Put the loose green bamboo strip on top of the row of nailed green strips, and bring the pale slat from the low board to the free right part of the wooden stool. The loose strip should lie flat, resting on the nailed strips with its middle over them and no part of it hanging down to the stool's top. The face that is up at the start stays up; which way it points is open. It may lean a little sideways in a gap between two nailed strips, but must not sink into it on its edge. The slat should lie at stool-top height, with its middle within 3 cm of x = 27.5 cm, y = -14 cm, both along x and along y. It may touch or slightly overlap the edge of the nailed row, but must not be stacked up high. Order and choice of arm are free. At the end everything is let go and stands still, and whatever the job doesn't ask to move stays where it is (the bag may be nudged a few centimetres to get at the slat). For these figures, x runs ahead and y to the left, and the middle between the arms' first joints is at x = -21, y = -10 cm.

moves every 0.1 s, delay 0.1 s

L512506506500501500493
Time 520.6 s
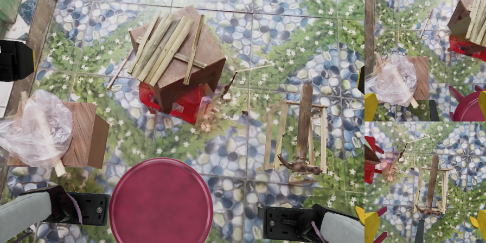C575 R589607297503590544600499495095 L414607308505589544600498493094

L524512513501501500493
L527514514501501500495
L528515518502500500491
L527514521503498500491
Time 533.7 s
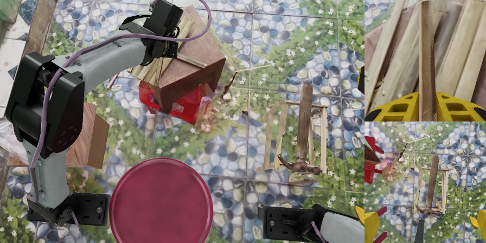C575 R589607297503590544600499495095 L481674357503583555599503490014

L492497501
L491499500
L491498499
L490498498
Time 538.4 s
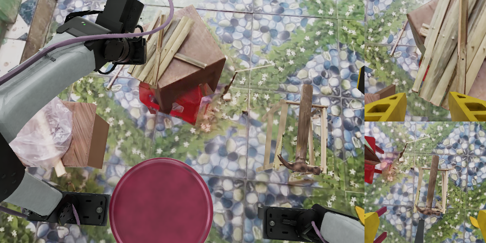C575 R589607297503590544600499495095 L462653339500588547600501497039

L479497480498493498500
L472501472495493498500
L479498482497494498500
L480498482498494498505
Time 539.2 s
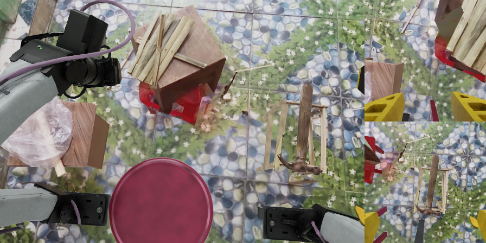C575 R589607297503590544600499495095 L445652321497592539600499509043

L480505480497494498500
L473509472495493499500
L480505480497495499500
L481504482497495499500
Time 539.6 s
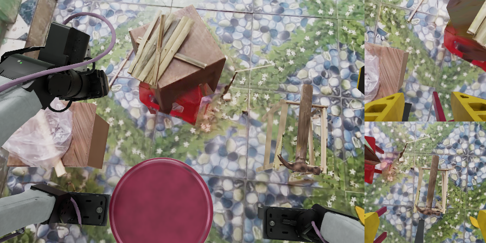C575 R589607297503590544600499495095 L437653312496594534599499515043

L480507481497495499500
L474512474495494499500
L481508481496496499500
L482508482496497499506
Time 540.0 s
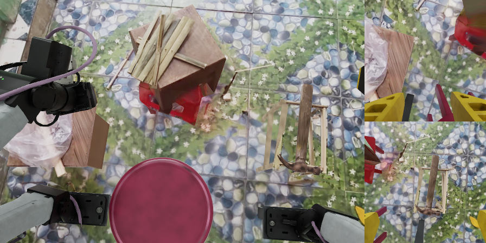C575 R589607297503590544600499495095 L429656304495595529598498522043

L481511481496497499506
L475515474495496500500
L482511481496498500500
L483511482496498500500
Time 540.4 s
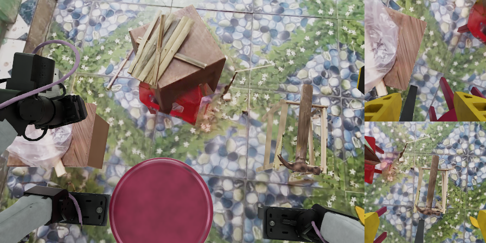C575 R589607297503590544600499495095 L422659296495597524596498527049

L481514482496498499500
L475519475495496499500
L482513483496498500500
L484514484497499500500
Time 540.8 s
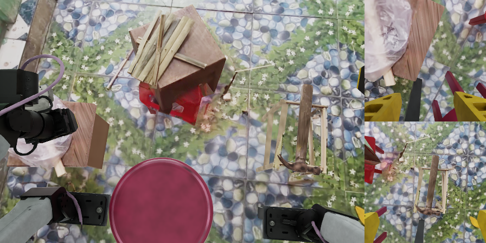C575 R589607297503590544600499495095 L416663289494598520595499532049

L483518484496499499500
L477524478495496499500
L484516487497498500500
L485517490499500500500
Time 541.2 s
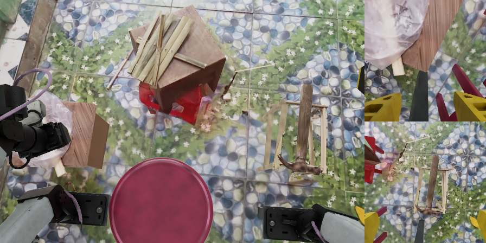C575 R589607297503590544600499495095 L409670279495599511592501538049

L484520490499500500500
L479528484497497500500
L484520490
L485522494
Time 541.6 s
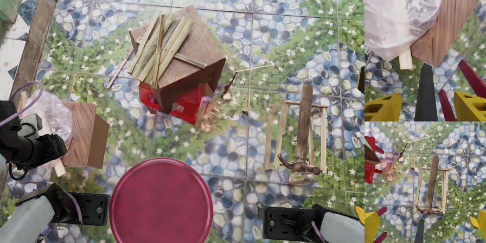C575 R589607297503590544600499495095 L404677272496600507590501543049

L483526495502502501500
L482533490
L486524495501502501500
L487520502503504502500
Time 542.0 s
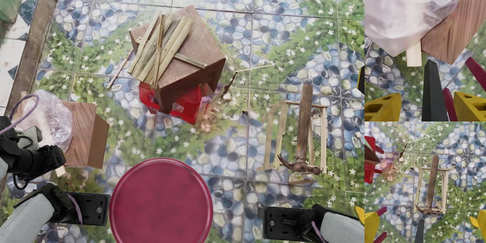C575 R589607297503590544600499495095 L401686266497600503589501545049

L487518507505504503500
L488521503504503502500
L490519502503503502500
L490513506504503502500
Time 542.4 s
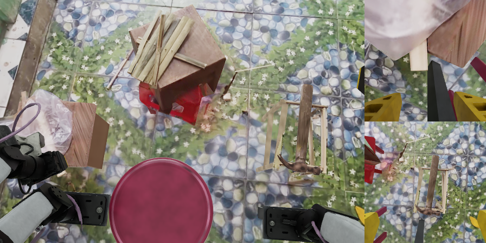C575 R589607297503590544600499495095 L399693264497600504590501543049

L490510507504502503500
L491509507503501502500
L493510505
L494510504
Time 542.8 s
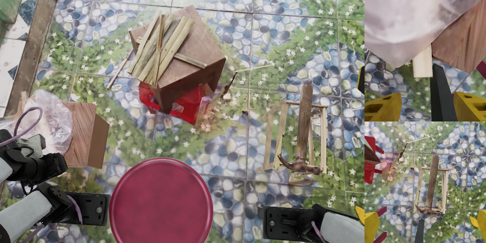C575 R589607297503590544600499495095 L398696264496600505591501542049

L495510503
L495510503
L495508504
L495504505
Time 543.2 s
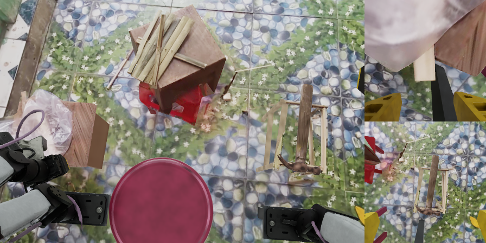C575 R589607297503590544600499495095 L397699263496600505591501542049

L496502505
L497501504
L498501504
L498501503
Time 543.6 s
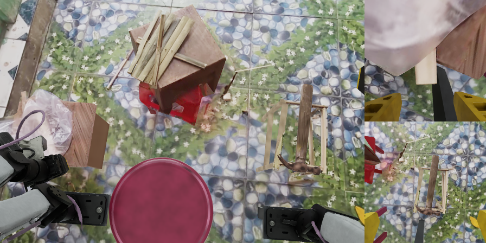C575 R589607297503590544600499495095 L396700264495600506591502542049

L498501503
L498501503
L498501503
L498501503
L498501503
L499501502
L499500502
L498500502
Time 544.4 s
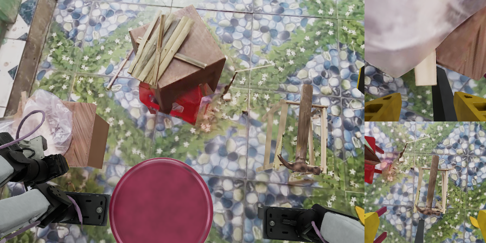C575 R589607297503590544600499495095 L397700264496600506591501542049

L499500502
L499500502
hold
hold
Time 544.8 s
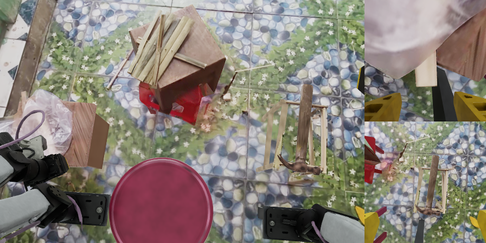C575 R589607297503590544600499495095 L396700264496600507591501542049

L499506502502500501505
L498512502503500501505
L499517502504499501506
L498517503505499502500
L495511506505499503500
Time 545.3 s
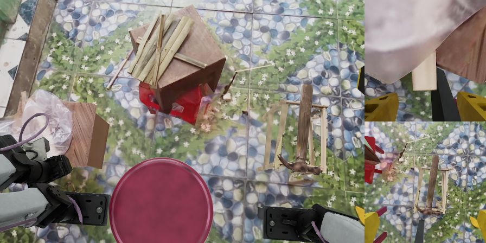C575 R589607297503590544600499495095 L397704263497600507590500543055

L492508509506499504500
L492507508506499504500
L495508505504499503500
L497507503503500502500
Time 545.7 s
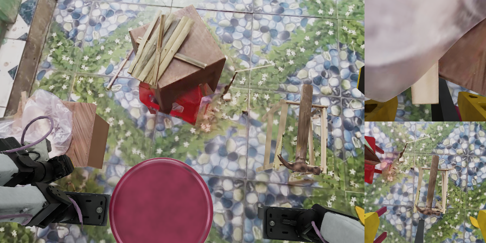C575 R589607297503590544600499495095 L397708264495599510590500544056

L496506505503500502500
L496507505503500502500
L498507503
L498504502
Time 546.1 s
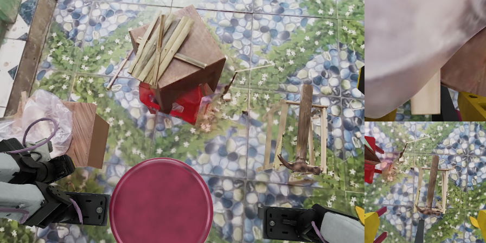C575 R589607297503590544600499495095 L396710265494599512590500544056

L498501502
L498500502
hold
hold
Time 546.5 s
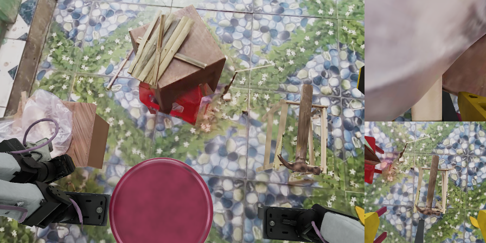C575 R589607297503590544600499495095 L395711265493599513590500544056

L501500498
L502500498
L502500498
L502500498
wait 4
L500500500500500500460
L500500500500500500460
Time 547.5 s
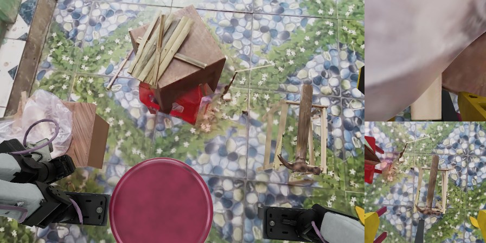C575 R589607297503590544600499495095 L396711265494599513590500544056

L499500500500500500462
L499500500500500500475
L499500500500500500475
L500500501500500500475
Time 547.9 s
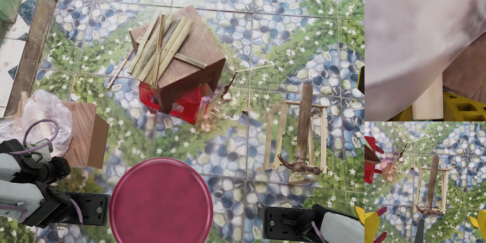C575 R589607297503590544600499495095 L396711265494599513590500544026

L509498503500503500490
L518496505500506500490
L529490508500512500490
L533485509500515501490
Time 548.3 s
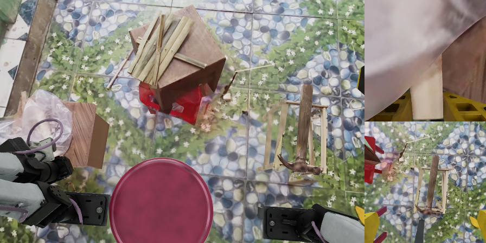C575 R589607297503590544600499495095 L399710266495599514592500538026

L531475509499516501490
L528468505497516500490
L530458505495514499490
L532450507494512499490
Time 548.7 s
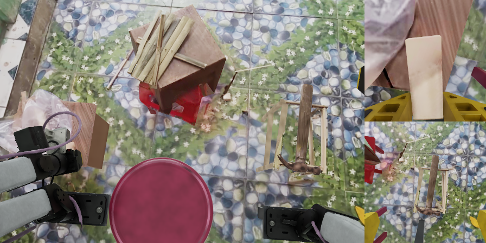C575 R589607297503590544600499495095 L408703273496598522598500518026

L539450509493511498490
L542453508492509499490
L544459511492508500490
L544461518495507501490
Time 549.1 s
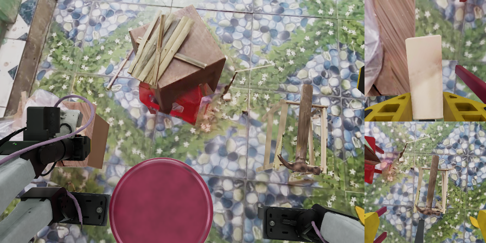C575 R589607297503590544600499495095 L423684282504597524600497495026

L537467522498504502490
L532473523500503502490
L528477523501503502490
L520483518502502502490
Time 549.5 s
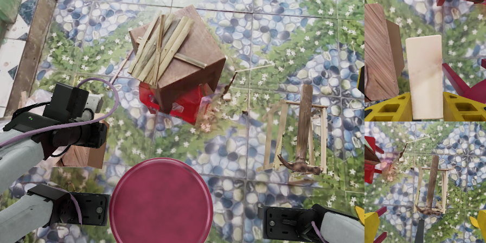C575 R589607297503590544600499495095 L436675289507598521599496484026

L522482521503503502490
L525482524504504502490
L531480529504506501490
L525483525505504501490
